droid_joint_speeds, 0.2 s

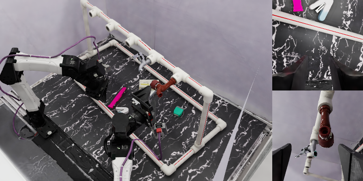R joints 44 39 36 17 50 69, 268 -198 378, 98 -13 17, 14 -20 -97, 81. L joints -45 83 72 -53 -16 -56, 246 82 167, 50 -13 -86, 19 -95 25, 38. Camera -258 -605 1155, 49 45 -75, 67 -74 -1

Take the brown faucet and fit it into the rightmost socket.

[0.16, -0.05, -0.02, 0.01, 0.19, -0.05, 0.11, 0.00, 0.00, 0.00, 0.00, 0.00, 0.00, 0.59]
